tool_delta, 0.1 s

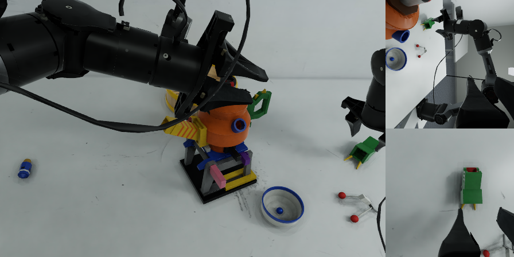R 401 427 447, 26 95 18, 57 0 -82, 52. L 77 197 303, 94 33 11, 33 -94 -4, 34. Camera 515, 1 67 74, 100 -1 0

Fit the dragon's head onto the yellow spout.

R500500500 L492509501497497493501
